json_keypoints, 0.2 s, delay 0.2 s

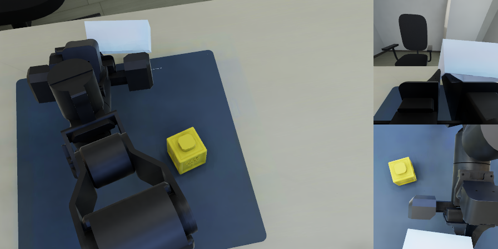R 361 -18 128, 95 -21 -22, -21 -98 4, 1. Camera -124 -5 702, 45 -17 -87, -34 -94 1
{"arm": {"points": [246.3, 7.3, 153.5, 362.8, -8.1, 127.1, 358.4, -28.5, 128.0]}}

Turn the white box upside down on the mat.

{"arm": {"points": [237.1, 8.6, 136.3, 353.7, -7.2, 110.6, 349.7, -26.7, 112.2]}}
